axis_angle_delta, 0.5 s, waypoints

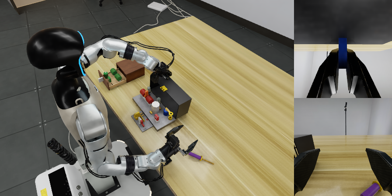R 324 -232 114, 98 10 17, 10 -99 -2, 78. L 448 79 138, 70 2 -71, -4 100 -1, 8. Camera -16 -480 790, 33 56 -76, 86 -51 0

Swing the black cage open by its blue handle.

right position: 0.0 0.0 0.0; rotation: -0.68 0.70 0.20 0.1
left position: 0.5 -0.1 -0.6; rotation: -0.38 -0.92 -0.05 0.6; gripper: 0.1
